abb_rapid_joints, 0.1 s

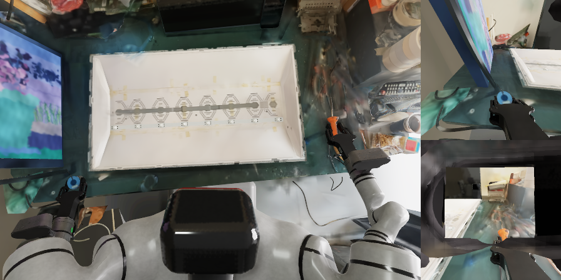R joints -25 109 -73 -66 -70 -46 77, 293 -431 23, 84 9 -53, 10 -99 0, 32. L joints 55 -113 73 71 58 51 -74, 97 473 26, 77 17 -62, 21 -98 0, 44. Camera 149 0 850, 12 1 -99, 0 -100 -1
T_ROB_R: MoveAbsJ [-24.9,109.2,-73.4,-66.0,-70.3,-45.8,77.1], vmax, fine, tool0;
T_ROB_R: g_MoveTo 32.4;
T_ROB_L: MoveAbsJ [54.9,-112.7,73.2,71.0,57.8,50.9,-74.4], vmax, fine, tool0;
T_ROB_L: g_MoveTo 44.1;

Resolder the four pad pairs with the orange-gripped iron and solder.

T_ROB_R: MoveAbsJ [-26.6,107.0,-75.4,-71.0,-72.7,-44.5,83.6], vmax, fine, tool0;
T_ROB_R: g_MoveTo 0.0;
T_ROB_L: MoveAbsJ [56.3,-111.3,74.1,74.0,58.8,50.3,-78.0], vmax, fine, tool0;
T_ROB_L: g_MoveTo 0.0;
